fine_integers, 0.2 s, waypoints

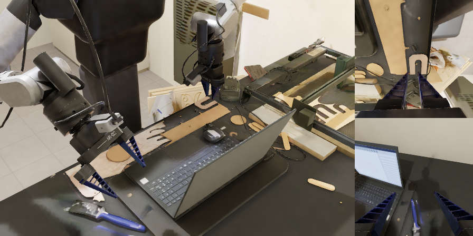R 435 -319 206, 77 22 -60, 26 -97 -2, 103. L 186 247 45, 0 0 -100, -100 7 0, 28. Camera 922 -651 809, -57 56 -60, 70 71 0
43451,-31935,20622,-26688,-3386,-13372,10340,18605,24745,4522,21433,-22948,-69,2803

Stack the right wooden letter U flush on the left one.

43451,-31935,20622,-26688,-3386,-13372,10340,18888,24747,5922,21311,-23092,-32,2746
